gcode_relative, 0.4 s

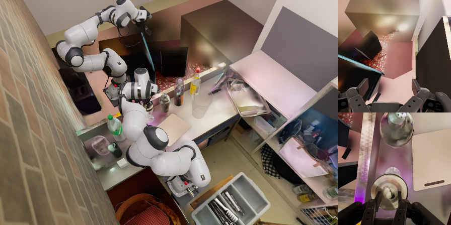R 27 80 213, 0 -1 -100, 9 -100 1, 38. L 349 531 417, 50 3 -87, 1 -100 -2, 90. Camera -283 -635 1368, 30 42 -86, 81 -58 0

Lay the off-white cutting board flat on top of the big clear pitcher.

T1 G91 G1 X0.6 Y0.3 Z28.7 A0.0 B0.0 C-0.3 S38.0
